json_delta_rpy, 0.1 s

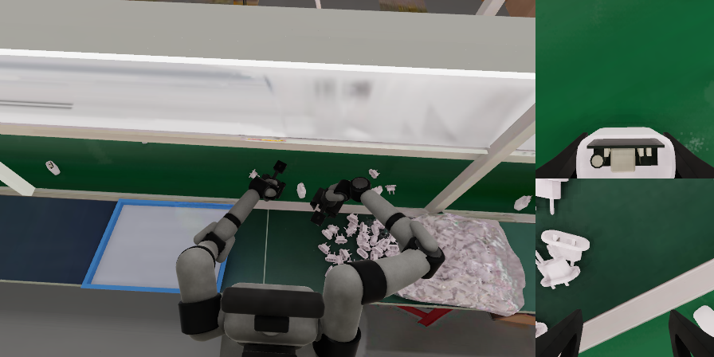R 418 -175 108, -6 11 -99, 46 88 7, 57. L 565 7 26, 51 -24 -83, -45 -89 -2, 48. Camera -83 1 1221, 49 3 -87, 6 -100 0

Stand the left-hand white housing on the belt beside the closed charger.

{"right": {"position": {"x": -8.7, "y": -4.7, "z": -3.2}, "rotation": {"roll": 0.4, "pitch": 1.7, "yaw": -2.4}}, "left": {"position": {"x": 0.1, "y": 1.3, "z": 0.6}, "grip": 0.47}}
